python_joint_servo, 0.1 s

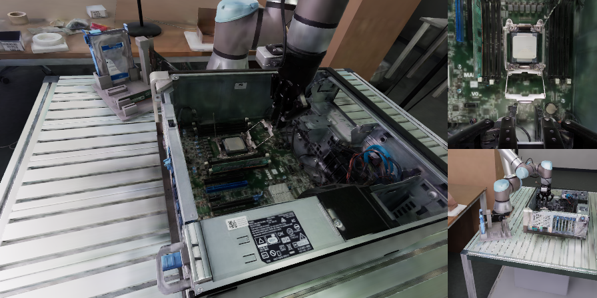R joints 68 -104 141 -127 -90 -110, 336 12 101, 0 0 -100, -100 2 0, 26. Camera 686 -271 417, -63 29 -72, 29 95 13
arm.servo_j([1.194, -1.820, 2.457, -2.215, -1.567, -1.923])
arm.gripper.move(0.026)

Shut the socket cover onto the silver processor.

arm.servo_j([1.209, -1.785, 2.480, -2.271, -1.566, -1.907])
